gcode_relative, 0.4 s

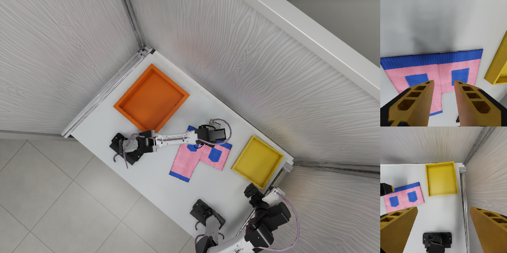R 274 -358 319, 50 -2 -86, -2 -100 1, 94. L 334 -39 93, 9 -20 -98, 21 -96 21, 34. Camera 235 24 1254, 8 6 -100, 63 -78 0

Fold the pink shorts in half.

T1 G91 G1 X0.0 Y0.0 Z0.0 A0.0 B0.0 C0.0 S94.0
T2 G91 G1 X-11.4 Y44.8 Z0.5 A3.1 B2.1 C1.1 S34.6
